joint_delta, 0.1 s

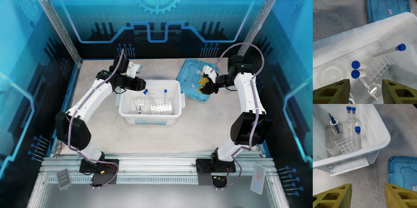R joints -7 95 91 -72 -50 -72, 346 -216 252, 24 75 -62, 95 -31 0, 33. L joints -22 93 85 -45 22 -8, 368 86 228, 37 -55 -75, -44 -81 37, 32. Camera -165 2 959, 50 0 -87, 0 -100 0

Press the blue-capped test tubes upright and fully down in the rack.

R500500500500500500501 L542497451556592558501
